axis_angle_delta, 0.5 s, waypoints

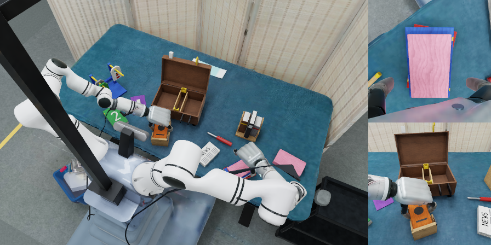R 286 -393 87, 0 0 -100, 57 82 0, 99, tips -5 67 145, -11 155 151, -15 87 76, -34 78 72, -51 80 66. L 305 26 44, -17 -6 -98, 34 -94 0, 64, tips 5 81 136, 19 137 151, 21 87 84, 37 78 73, 54 80 67. Camera -237 -341 1155, 48 22 -85, 42 -91 1

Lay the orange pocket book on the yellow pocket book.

right position: 0.0 0.0 0.0; rotation: -1.00 0.07 0.01 0.1; gripper: 10.4; thumb: 0.0 0.0 0.0; index: 0.0 0.0 0.0; ring: 0.0 0.0 0.0
left position: 0.0 0.1 -0.8; rotation: 0.77 -0.60 -0.21 0.1; gripper: 1.6; thumb: 0.0 0.0 0.0; index: 0.0 0.0 0.0
